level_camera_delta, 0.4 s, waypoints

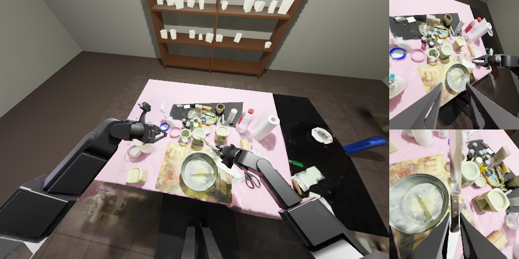R 132 603 198, -47 77 43, 54 -14 83, 19. L -140 430 227, 62 73 29, 76 -46 -47, 45. Base. Camera 776, 0 87 50, 100 0 0

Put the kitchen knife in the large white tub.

R483494490503503507481 L547498488494499491501 B500500500
